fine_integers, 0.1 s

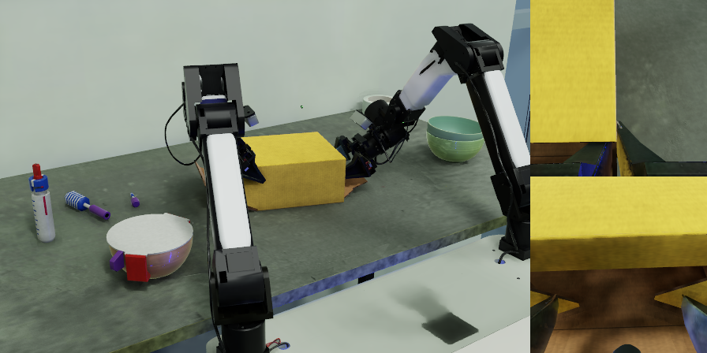R 443 -191 39, 26 85 -46, 95 -32 -4, 87. L 411 22 76, -23 -63 -74, -95 30 4, 3. Camera -640 667 592, 78 -49 -38, -53 -85 0
44299,-19104,3874,-18471,-12894,-10774,8670,41073,2153,7609,14787,-19909,5202,255

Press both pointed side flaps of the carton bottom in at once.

44384,-18881,3518,-18491,-13027,-10743,8780,41007,1804,7812,14537,-19923,5332,0
